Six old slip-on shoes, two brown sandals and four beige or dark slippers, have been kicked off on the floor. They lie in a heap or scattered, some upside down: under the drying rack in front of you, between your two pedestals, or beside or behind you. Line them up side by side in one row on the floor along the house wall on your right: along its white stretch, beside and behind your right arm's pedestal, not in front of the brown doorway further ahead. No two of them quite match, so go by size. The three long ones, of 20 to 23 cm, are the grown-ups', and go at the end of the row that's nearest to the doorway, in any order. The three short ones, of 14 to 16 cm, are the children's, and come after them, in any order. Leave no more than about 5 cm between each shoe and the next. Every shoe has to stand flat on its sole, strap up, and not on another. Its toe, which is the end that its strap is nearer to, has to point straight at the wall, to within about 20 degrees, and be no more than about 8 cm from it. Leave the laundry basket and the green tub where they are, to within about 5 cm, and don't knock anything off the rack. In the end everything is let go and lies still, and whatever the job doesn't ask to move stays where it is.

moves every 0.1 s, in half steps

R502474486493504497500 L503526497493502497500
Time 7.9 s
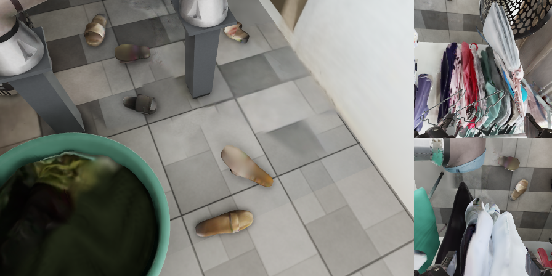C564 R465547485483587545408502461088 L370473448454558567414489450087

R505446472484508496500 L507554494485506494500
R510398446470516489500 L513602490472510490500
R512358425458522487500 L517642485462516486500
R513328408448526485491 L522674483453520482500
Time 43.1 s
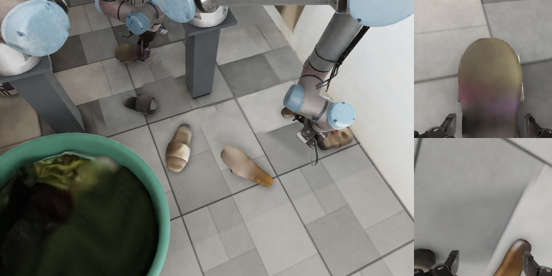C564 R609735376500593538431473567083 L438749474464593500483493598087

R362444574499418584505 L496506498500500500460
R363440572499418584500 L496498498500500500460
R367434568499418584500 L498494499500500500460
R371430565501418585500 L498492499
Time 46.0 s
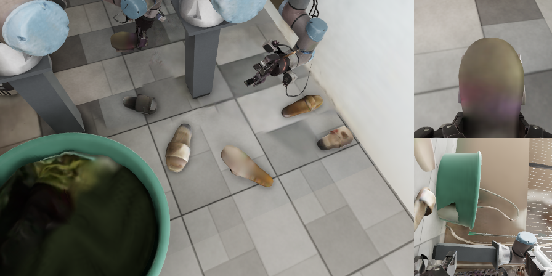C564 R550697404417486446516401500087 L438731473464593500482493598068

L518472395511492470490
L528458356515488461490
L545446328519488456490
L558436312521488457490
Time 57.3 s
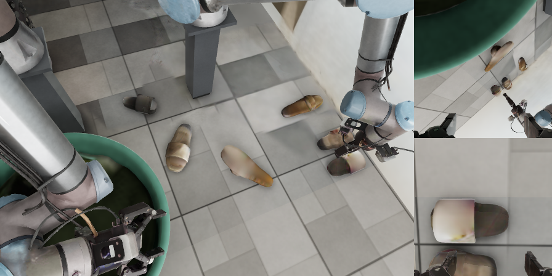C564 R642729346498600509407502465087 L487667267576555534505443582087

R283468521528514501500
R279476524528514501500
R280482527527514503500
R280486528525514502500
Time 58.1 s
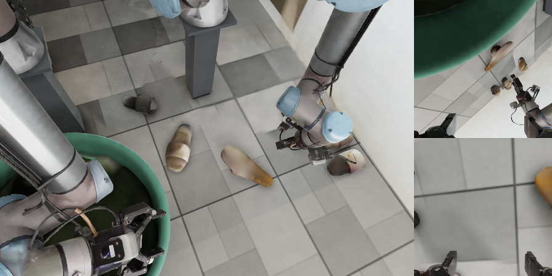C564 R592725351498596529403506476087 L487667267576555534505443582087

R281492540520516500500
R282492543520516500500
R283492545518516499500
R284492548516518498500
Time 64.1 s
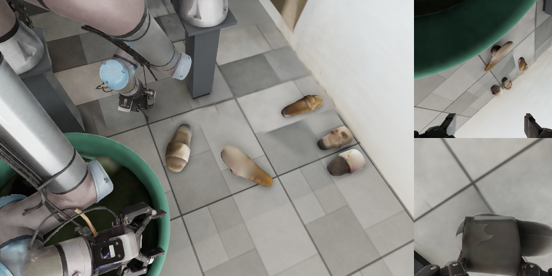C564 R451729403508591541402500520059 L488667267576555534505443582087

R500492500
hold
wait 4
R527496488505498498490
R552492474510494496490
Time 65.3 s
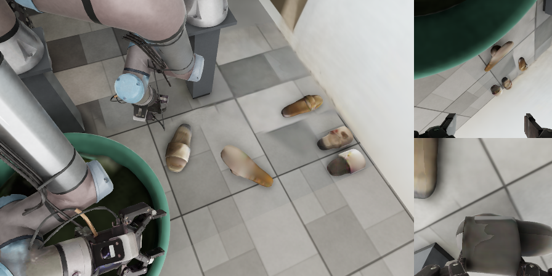C564 R467726396509586550401502515059 L488667267576555534505443582087

R704472439525482493490
R711474444521482496490
R714476451519480497490
R717480459516480498490
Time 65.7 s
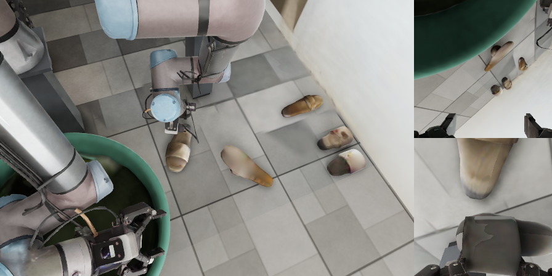C564 R491723388507581558400503508059 L488667267576555534505443582087

R720482467513480499490
R722486472511480500490
R723488477506480500490
R725490482504480500490
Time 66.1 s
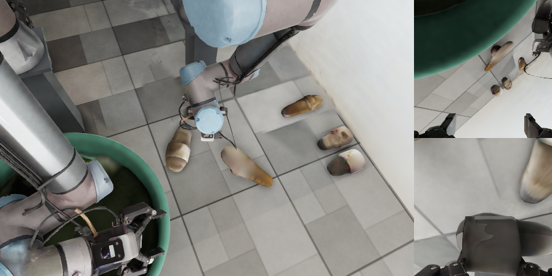C564 R517721384502578562400503500059 L488667267576555534505443582087

R724492488502480501490
R726494494500480500490
R726496500497480501490
R726498504496482500490
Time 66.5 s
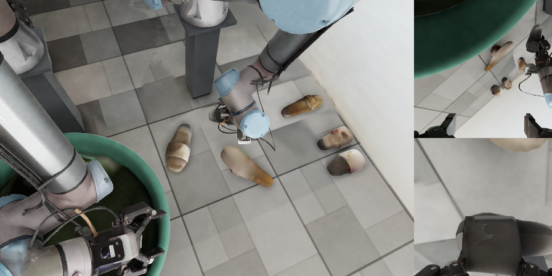C564 R544721383497578563400503491059 L488667267576555534505443582087

R726498511494482500490
R727498513492482499490
R725500517489482500490
R726500520489482500490
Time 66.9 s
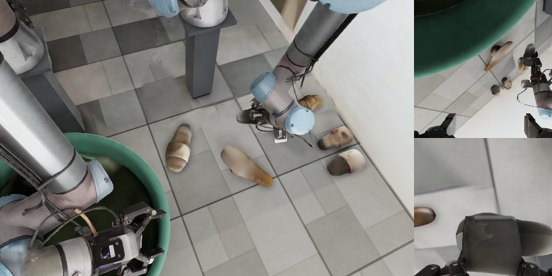C564 R571721384492580560401502484059 L488667267576555534505443582087

R726502524487484499490
R725502528486484498490
R725506532484484497490
R724508534482484497490
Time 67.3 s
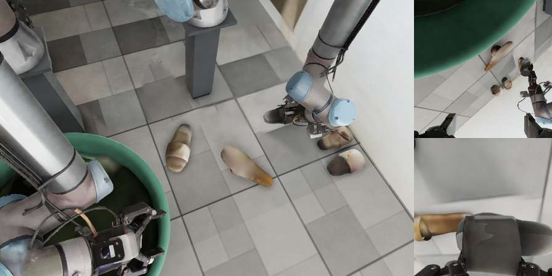C564 R594721386489583555402502478059 L488667267576555534505443582087

R721516537481484499490
R720522539479486498490
R717536542479486498490
R714548543478488495490
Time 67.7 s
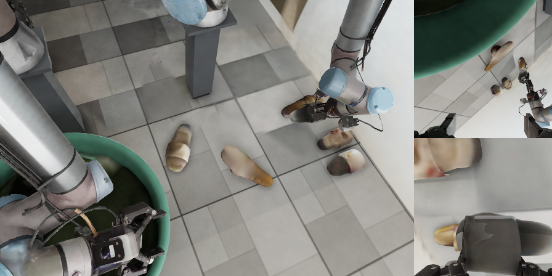C564 R624723391486588546404500471059 L488667267576555534505443582087

R674576536482490497490
R635600531486492496490
R585606521490494498490
R549604512494496500490
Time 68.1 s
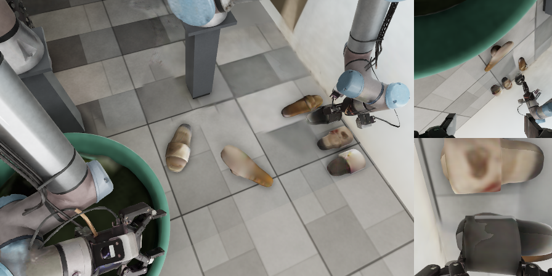C564 R642733394486591540405500467059 L488667267576555534505443582087

R526586506
R512568503
R506548502500500500520
R502532501500500500520
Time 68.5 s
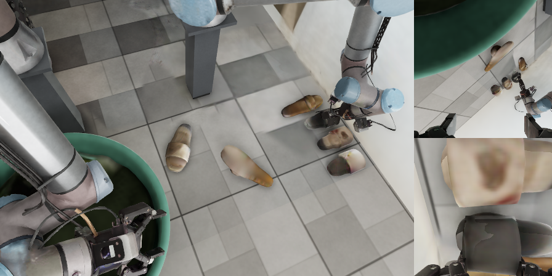C564 R644742395485591539406499467059 L488667267576555534505443582087

R502520501500500500520
R500512500500500500520
R500508500500500500518
R500506500
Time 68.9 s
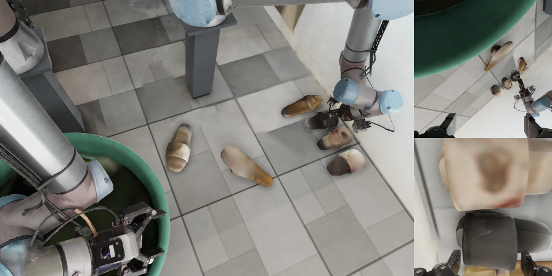C564 R644743395485591539406499467079 L488667267576555534505443582087

R500504500
hold
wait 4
R503480493
R506462485
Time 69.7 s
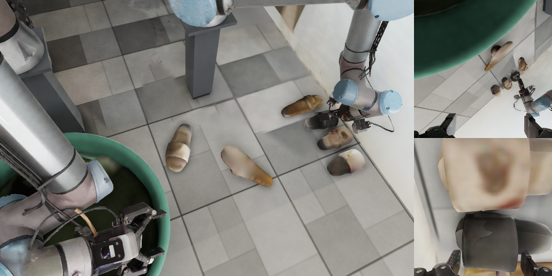C564 R644744395485591539406499467078 L488667267576555534505443582087

R497424462501498498500
R486390442500494496500
R439388424499486491500
R396396413498478488500
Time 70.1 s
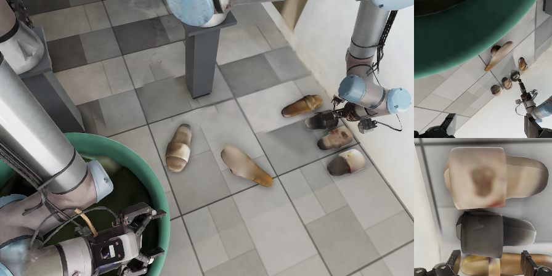C564 R642734389486591539406500465078 L488667267576555534505443582087

R354416410499472487505
R328436410498468484505
R310452415497466481507
R301464420497464481507
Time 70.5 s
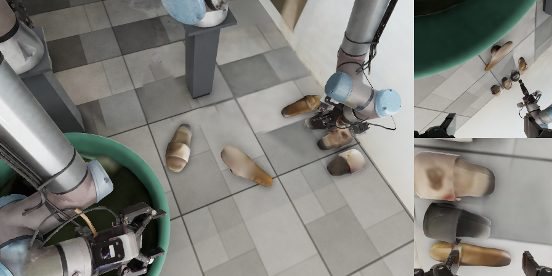C564 R623725378487592536412506453083 L488667267576555534505443582087

R295472424495462481506
R291478429495462481500
R290482433493462480500
R288484436493462480500
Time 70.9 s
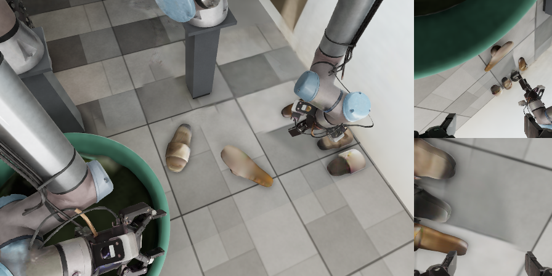C564 R601723370489594533420511441087 L488667267576555534505443582087

R286486440493462480500
R285486444491462481500
R286488446491462481500
R284490450488462482500
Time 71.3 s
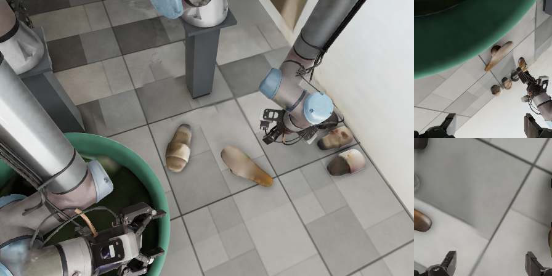C564 R572722362492596528433516428088 L488667267576555534505443582087

R284492452487462484500
R282494456487462484500
R280498461487462486500
R279500463485462485500
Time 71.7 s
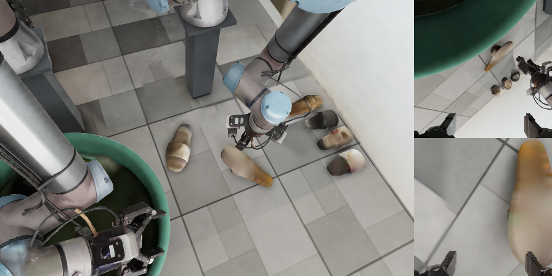C564 R546721356495598522446516417088 L488667267576555534505443582087

R279502468484462487500
R278506471481462488500
R278508476481462490500
R278510480478462491500
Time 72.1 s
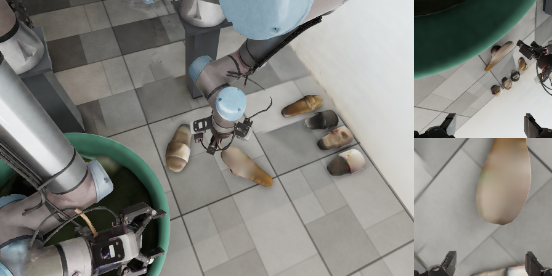C564 R520722352498599514461512409088 L488667267576555534505443582087

R292510484477464493500
R305510489476466494500
R338508492480470496500
R367506496483476499500
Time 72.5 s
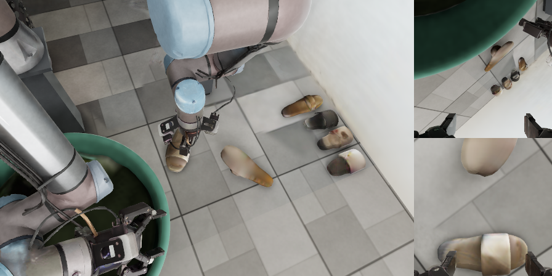C564 R499723350500600505473505404088 L488667267576555534505443582087

R409504499489484500500
R443502502494490500500
R469502502496494500500
R484500502
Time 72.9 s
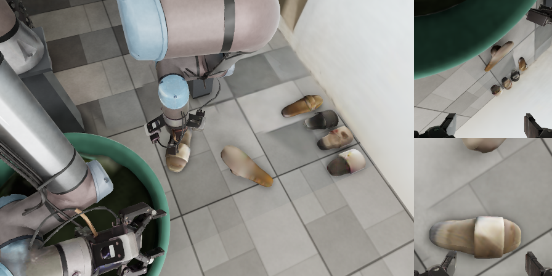C564 R489724350500600501480501402088 L488667267576555534505443582087

R493500501
hold
hold
hold
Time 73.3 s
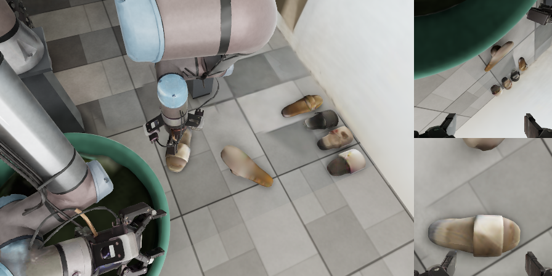C564 R488724350500600500481500402088 L488667267576555534505443582087

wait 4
R499528497
R497554497500502500500
R498590495
R498616495
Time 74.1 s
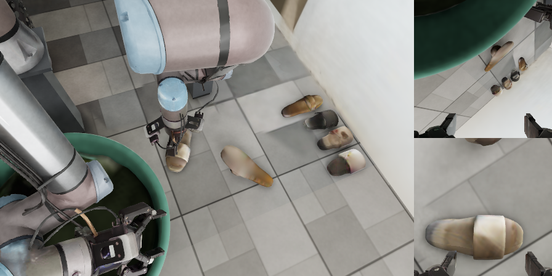C564 R487729350500600500480500402088 L488667267576555534505443582087

R499618497
R499610497
R498588499
R498570499
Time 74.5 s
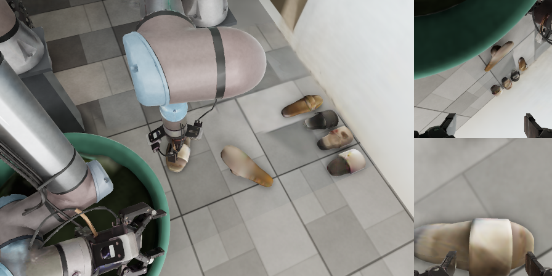C564 R487741350500600500480500402088 L488667267576555534505443582087

R499552497
R501538498
R501524498
R501512498
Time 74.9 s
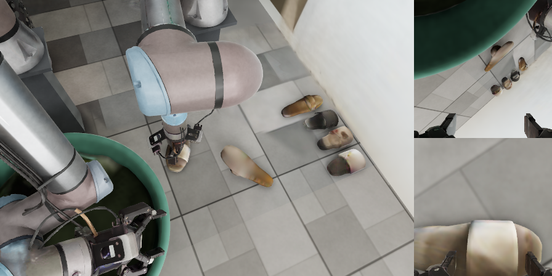C564 R487747350500600500480500402088 L488667267576555534505443582087

R501502498500500500460
R501496498500500500460
R499492497500500500460
R499490497
